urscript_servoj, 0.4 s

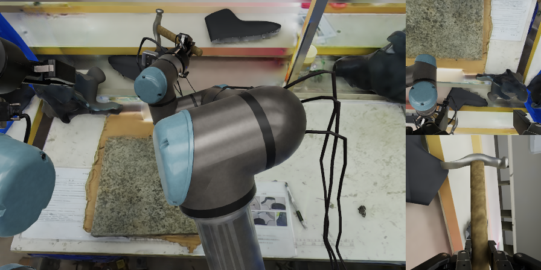R joints 112 -48 94 -196 -126 -249, 745 42 179, 87 -29 -41, 38 -16 91, 25. L joints 72 -127 111 -104 -82 -17, 375 285 443, 51 -2 -86, 0 100 -2, 87. Camera 10 8 859, 52 -1 -85, -1 -100 0
servoj([1.9499, -0.8358, 1.6491, -3.4257, -2.1945, -4.3504]) # right
rq_move(182) # right
servoj([1.2510, -2.2163, 1.9338, -1.8095, -1.4289, -0.2910]) # left
rq_move(1) # left

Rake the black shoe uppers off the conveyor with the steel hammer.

servoj([1.9663, -0.9108, 1.7066, -3.4053, -2.2078, -4.3398]) # right
rq_move(254) # right
